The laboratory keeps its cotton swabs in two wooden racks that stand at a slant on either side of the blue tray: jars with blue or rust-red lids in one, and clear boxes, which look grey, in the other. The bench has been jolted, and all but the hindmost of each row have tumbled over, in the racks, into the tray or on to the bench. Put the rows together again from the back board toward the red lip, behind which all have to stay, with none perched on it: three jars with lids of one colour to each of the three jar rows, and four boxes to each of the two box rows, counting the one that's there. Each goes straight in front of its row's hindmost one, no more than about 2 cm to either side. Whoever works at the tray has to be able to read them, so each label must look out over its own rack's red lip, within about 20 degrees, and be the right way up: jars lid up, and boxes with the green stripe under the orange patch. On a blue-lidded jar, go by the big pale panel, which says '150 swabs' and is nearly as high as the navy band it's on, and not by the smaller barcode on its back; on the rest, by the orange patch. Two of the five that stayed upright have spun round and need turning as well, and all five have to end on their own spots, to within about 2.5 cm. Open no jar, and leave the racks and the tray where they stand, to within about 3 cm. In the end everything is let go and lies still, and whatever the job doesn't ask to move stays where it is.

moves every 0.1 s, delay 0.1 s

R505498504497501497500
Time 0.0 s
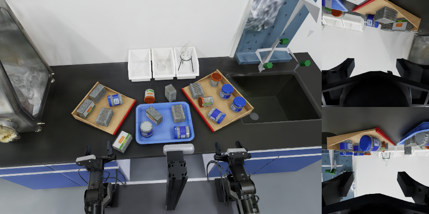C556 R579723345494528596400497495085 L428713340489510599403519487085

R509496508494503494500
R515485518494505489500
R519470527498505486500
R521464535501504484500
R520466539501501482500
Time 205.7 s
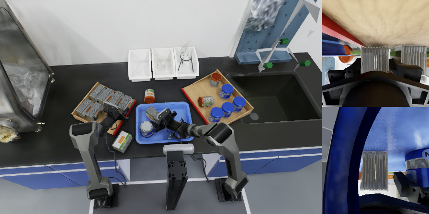C556 R493747395440551562429501430072 L444747414541533585410502543045

R500497501 L499499502
R500497501 L499500502501499501514
R500497501 L498499502501499501510
R500498500500500500460 L499499501500500501506
R501498500500500500460
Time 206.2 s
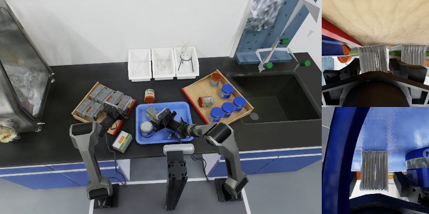C556 R493747395440551562429501430057 L443747415540533586409501542055

R501498500500500500471
R501499500500500500483
R501499500500500500483
R501499500500500500483
L496498492
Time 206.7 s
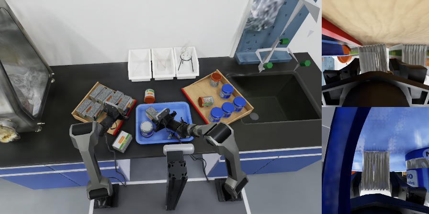C556 R493747395440551562429501430046 L443747415540533586409501542055

L492495484
L483488477500498501500
L477482473501496502500
L484484480502497501500
R500492500 L481482491503494503517
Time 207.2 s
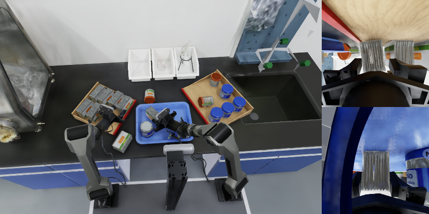C556 R493747395440551562429501430046 L436742408536534587408499539055

R500485500 L476478499503490504517
R500481500 L472477502503488505509
R496472504499502505490 L462475506502483505500
R491464507498504510490 L454473509502478505500
R490468509497505512490 L459478508501480503500
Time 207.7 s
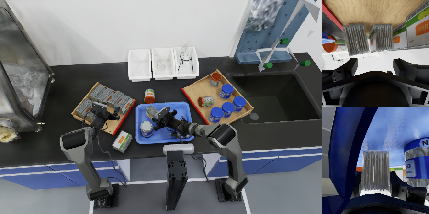C556 R493740395440551562428498431046 L425731409519532593403491523072

R490477508498504511490 L468484506500484501500
R491486506498503509490 L478490504500489500500
R492491504499502507490 L484493502499492500500
R492492504499502506490 L487494502500494500500
R492493503500501505490 L488494502500494500500
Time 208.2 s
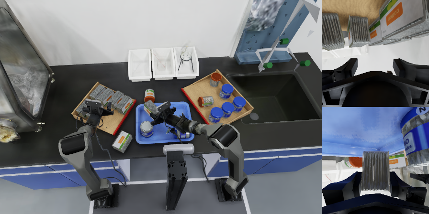C556 R491735397438547563425488435046 L416727410505532595401489509072

R492493503500501505490 L489494502500495501500
R492494503499501505490 L489494502500495501500
R491494503499501506490 L489494502500495500500
R492495502500501505490 L492496501500496500500
R493497501500500503490 L494497501
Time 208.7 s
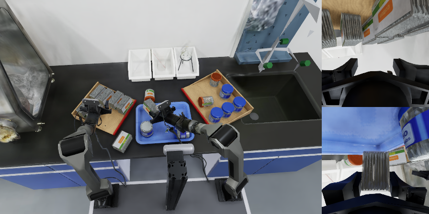C556 R490733398438545564424484437046 L413725410499533595401489503072

R493497501 L496498501
R494497501 L498498501
R494497501 L498498501
R494498501 L498499501
R495498501 L498499501
